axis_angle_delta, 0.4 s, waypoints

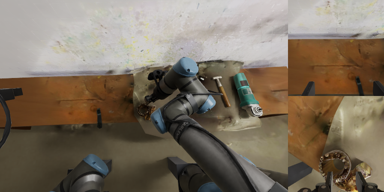R 420 -87 117, -9 35 -93, 38 -85 -36, 39. L 375 355 423, 50 0 -87, 1 -100 0, 87. Camera 240 -38 736, 33 -2 -95, -4 -100 1

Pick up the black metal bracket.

right position: 6.1 -8.7 5.7; rotation: 0.61 0.17 -0.78 33.7; gripper: 3.9
left gripper: 8.8
